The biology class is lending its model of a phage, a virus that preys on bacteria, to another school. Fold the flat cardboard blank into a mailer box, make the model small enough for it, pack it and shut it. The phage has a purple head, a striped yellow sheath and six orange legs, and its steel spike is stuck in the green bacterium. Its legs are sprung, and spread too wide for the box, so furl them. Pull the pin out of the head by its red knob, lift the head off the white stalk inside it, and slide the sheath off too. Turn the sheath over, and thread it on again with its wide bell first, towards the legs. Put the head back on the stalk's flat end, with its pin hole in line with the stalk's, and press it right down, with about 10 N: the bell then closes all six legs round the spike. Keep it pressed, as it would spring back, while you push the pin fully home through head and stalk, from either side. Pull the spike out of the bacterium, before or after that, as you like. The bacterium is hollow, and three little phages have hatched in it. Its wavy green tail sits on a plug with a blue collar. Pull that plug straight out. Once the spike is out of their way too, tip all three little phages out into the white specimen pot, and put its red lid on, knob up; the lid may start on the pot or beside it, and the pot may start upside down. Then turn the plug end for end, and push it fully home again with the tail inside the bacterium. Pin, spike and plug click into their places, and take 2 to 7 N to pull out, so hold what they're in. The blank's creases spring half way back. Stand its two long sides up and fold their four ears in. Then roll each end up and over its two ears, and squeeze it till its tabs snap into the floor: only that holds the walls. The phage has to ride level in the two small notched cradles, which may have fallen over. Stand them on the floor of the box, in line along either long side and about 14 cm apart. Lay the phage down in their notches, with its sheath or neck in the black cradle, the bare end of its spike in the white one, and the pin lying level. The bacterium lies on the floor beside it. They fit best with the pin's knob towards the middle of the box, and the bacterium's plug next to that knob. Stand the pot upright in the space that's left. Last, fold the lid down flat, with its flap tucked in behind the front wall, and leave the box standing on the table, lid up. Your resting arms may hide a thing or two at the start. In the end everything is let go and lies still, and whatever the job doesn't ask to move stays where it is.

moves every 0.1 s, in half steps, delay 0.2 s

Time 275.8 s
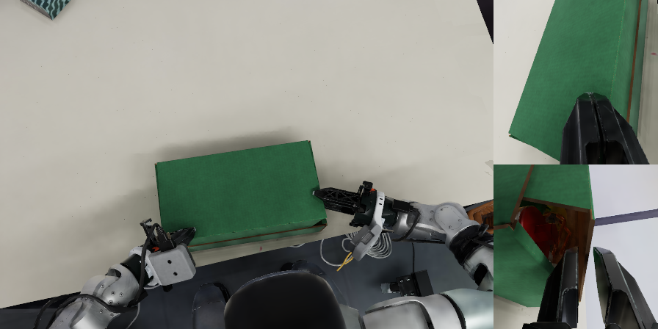C574 R523711296403508525497402521011e585681255 L473706280560553560539546420000e431658216

R546502497 L520528503478488498500
R533502500 L515520500484494498500
R527502501 L514520495490500498500
R525504500 L512518495
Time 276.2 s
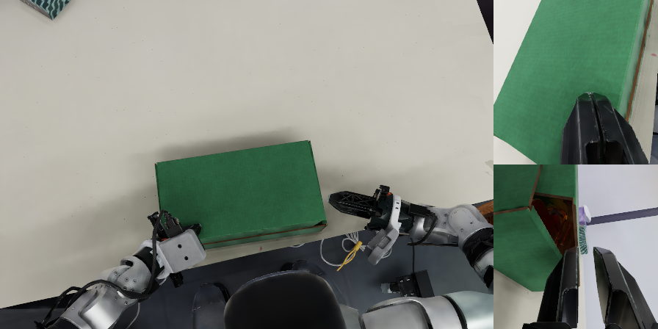C574 R530711294404508525497402521011e587678254 L475711282555561557547534419000e429660221

R522506502 L511516497
R516506504 L509516496
R509506504 L509514496
R509506506 L510516494
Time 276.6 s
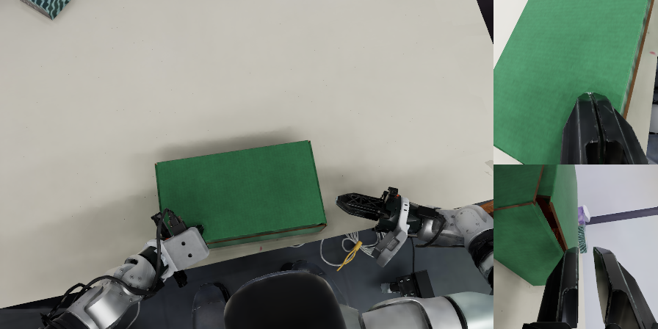C574 R532710293403508525497402521011e587677253 L475714282554563556548531418000e429661223

R507506506 L510512494
R507506506 L510512494
R505506505 L510516492
R505504503 L509516490
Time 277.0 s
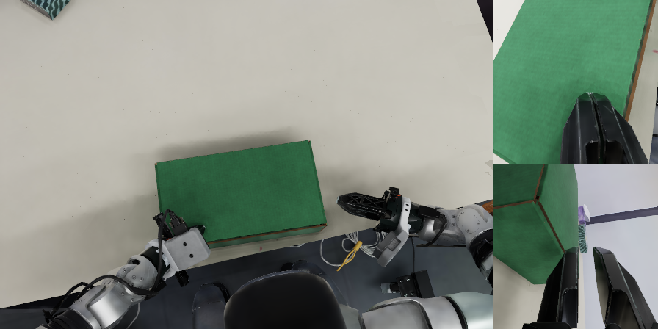C574 R533710294404509525497402520011e587677253 L476716282555561557548532419000e429663224

R504504501 L505514489
L505514487494504500500
L505514487494504500500
L505514487494502500500
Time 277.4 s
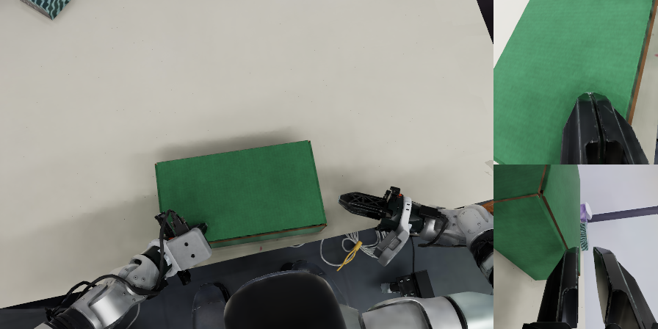C574 R533711294404510526495402520011e587676253 L477716283555560558548534419000e428663225

L503512486494504500500
L503514486494504500500
L503514486494504500500
L503514486494504500500
R520486495498500500540 L498484483492504500500
R540470489498500500540 L493454480492502500500
R540468489500498502536 L494448482494502499500
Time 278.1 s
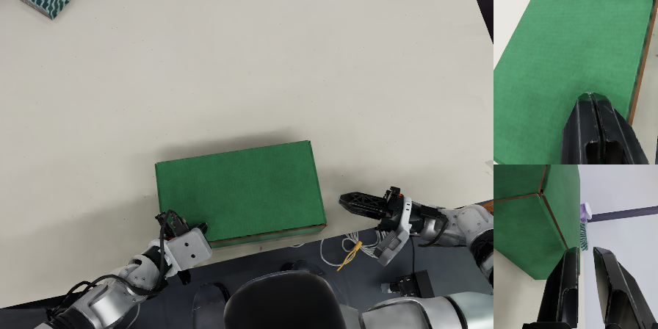C574 R534711294404510526495402520018e587676253 L476716283555560558548534419000e429663224

R539464491501498502516 L492450475500508494540
R540466489501500502506 L473468466500508494540
R542470490 L465468468501506494540
R524478496 L483482477501508496529
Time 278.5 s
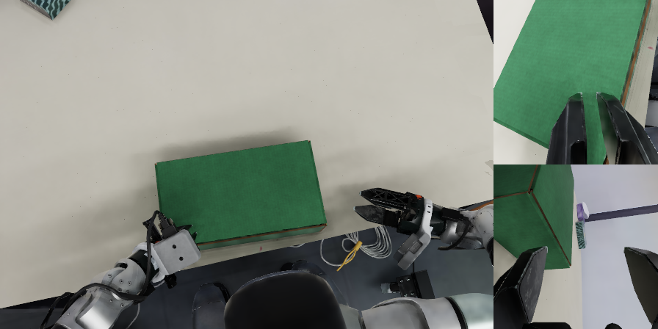C574 R541706292404510526495402521060e588669252 L471709280553563557549532419021e431658217

R510488501 L488486481501508496516
R502496500 L486488480500508498506
L482488481
L488490482500506498500
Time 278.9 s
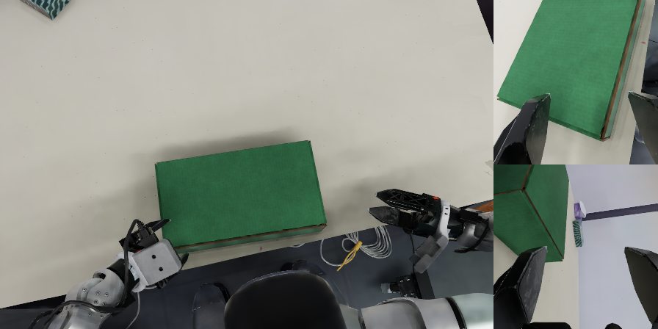C574 R545702291404509526496402520060e588665252 L466705276554562557549531419059e434654210

L492492483
L493494486
L493494486
L493494486
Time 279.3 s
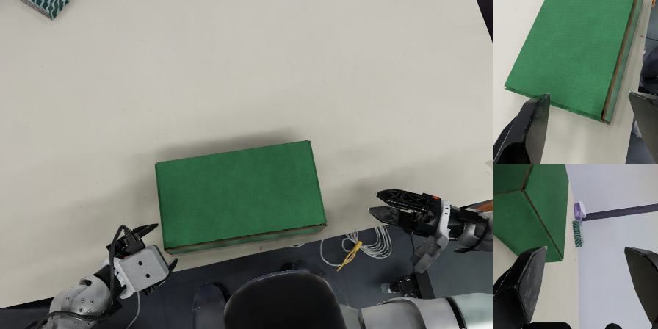C574 R545702291404509526496402520060e588665253 L462704274554562557549532419059e436653207

L493494486
L499496489
L502500492
L505500495
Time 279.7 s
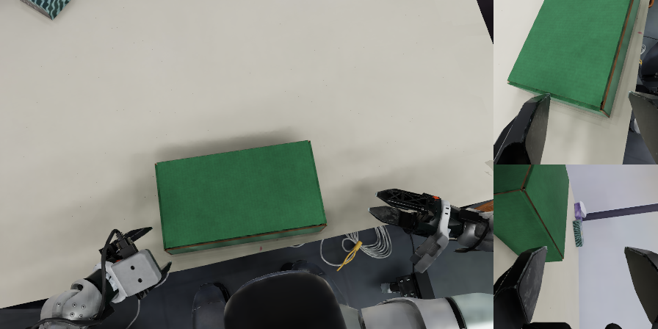C574 R545702291404509526496402520060e588665253 L460703273554562557548532418059e437652206

L505500495
L505500495
L505500495
L505500497
